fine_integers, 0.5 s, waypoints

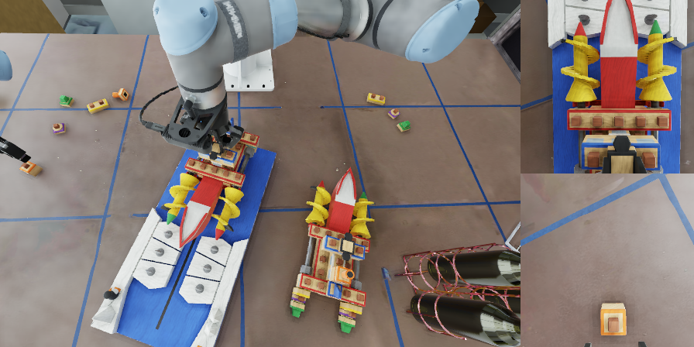R 427 -639 76, 1 0 -100, -44 -90 0, 50. L 491 -57 209, 0 0 -100, -35 -94 0, 30. Camera 795 8 705, -42 7 -91, 6 100 5
42655,-63913,7602,-30575,7079,-92,4965,49112,-5734,20882,30890,-5564,-33,3040

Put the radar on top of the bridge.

42647,-63933,7533,-30622,6926,-99,4983,49050,-5732,20607,30956,-5561,-53,24
